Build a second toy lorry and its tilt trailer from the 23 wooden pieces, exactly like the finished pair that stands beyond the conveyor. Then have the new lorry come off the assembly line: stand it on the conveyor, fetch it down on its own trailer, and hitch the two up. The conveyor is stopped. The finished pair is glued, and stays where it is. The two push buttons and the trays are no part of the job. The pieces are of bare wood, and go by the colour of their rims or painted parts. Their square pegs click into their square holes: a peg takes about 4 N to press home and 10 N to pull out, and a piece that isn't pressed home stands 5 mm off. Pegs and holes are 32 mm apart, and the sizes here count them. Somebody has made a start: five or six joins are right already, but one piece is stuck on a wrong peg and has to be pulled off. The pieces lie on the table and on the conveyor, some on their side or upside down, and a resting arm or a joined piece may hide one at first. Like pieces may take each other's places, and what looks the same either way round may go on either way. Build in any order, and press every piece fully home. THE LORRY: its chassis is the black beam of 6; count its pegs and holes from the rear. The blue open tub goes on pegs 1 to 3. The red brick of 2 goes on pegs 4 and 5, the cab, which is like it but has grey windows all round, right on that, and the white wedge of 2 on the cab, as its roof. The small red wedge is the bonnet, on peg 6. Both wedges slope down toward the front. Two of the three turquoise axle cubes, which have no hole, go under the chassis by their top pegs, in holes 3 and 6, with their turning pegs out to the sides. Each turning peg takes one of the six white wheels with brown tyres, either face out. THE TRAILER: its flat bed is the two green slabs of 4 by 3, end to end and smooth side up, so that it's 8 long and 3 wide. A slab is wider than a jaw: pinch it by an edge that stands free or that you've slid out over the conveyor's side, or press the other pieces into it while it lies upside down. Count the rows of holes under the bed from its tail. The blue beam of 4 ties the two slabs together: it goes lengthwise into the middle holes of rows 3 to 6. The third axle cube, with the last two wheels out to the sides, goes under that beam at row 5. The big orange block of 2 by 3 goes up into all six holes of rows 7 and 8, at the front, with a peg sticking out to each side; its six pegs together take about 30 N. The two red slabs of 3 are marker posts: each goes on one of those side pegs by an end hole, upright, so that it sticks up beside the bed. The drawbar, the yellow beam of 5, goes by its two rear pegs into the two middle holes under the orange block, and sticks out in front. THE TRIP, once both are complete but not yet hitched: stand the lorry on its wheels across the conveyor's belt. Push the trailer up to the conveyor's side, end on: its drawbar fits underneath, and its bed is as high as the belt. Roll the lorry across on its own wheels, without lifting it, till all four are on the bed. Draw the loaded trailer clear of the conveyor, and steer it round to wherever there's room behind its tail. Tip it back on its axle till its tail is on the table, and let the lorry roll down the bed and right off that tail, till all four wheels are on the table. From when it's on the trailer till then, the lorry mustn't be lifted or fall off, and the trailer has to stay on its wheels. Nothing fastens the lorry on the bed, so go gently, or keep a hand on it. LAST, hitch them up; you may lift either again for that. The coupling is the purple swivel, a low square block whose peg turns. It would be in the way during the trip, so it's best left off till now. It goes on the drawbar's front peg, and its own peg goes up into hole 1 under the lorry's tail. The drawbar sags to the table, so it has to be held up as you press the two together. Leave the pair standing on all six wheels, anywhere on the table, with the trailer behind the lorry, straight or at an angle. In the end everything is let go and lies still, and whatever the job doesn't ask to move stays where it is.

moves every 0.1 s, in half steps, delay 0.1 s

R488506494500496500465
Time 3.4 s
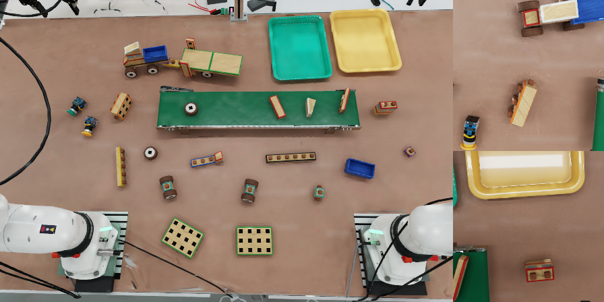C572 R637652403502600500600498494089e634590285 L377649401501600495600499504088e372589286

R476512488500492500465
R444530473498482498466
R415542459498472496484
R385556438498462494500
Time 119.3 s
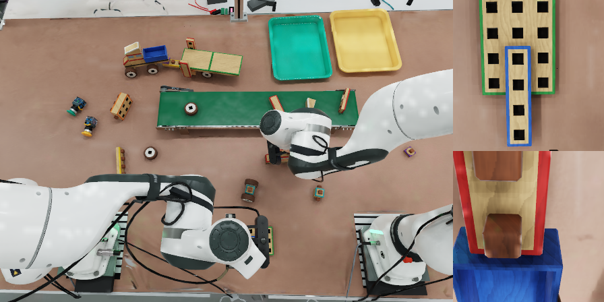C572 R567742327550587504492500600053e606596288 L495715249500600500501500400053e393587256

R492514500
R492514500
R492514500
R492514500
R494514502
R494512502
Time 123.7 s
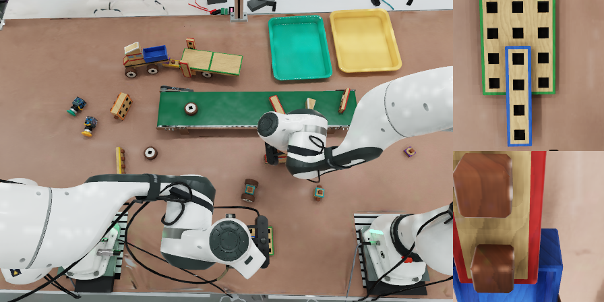C572 R566745328550587504493499600053e605598290 L495715249500600500500500400053e393587256

R504468496
R506470494
R506472492
R506474492
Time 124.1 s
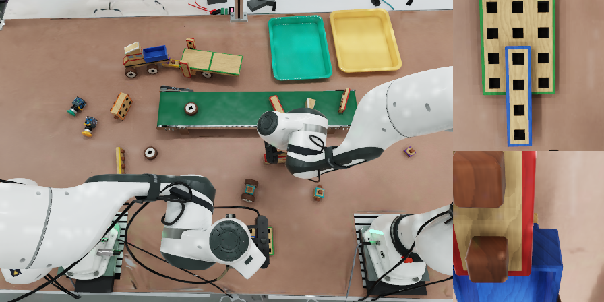C572 R565744329549587505493498600053e605597290 L495715249500600500500500400053e393587256

R504476492
R504484494
R504492496
R506500496
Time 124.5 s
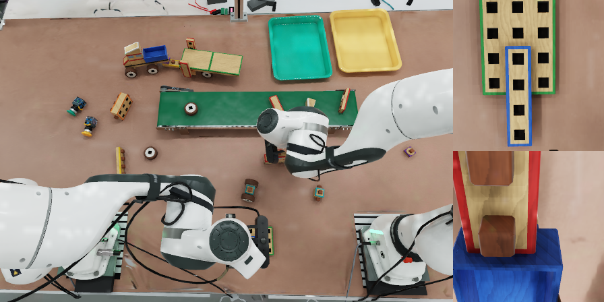C572 R565740328550587504493499600053e606596288 L495715249500600500500500400053e393587256

R506506498
R506506498
R504506498
R500504498
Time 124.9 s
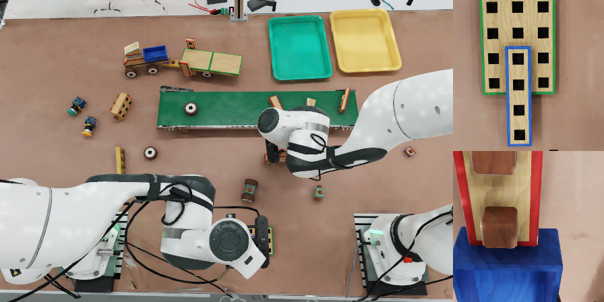C572 R566740328550586503493500600053e606596287 L495715249500600500500500400053e393587256

R496504500
R496504500
R496504502
R496504502
R496504502
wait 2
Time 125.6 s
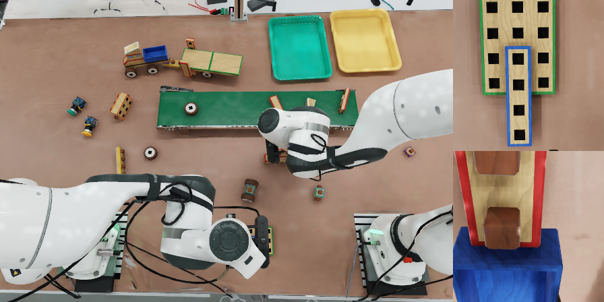C572 R566740327550587503493500600053e606596288 L495715249500600500500500400053e393587256

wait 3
R498504500
R498508498
R496512498
R496516498
R494520498
R496520498
R496520500
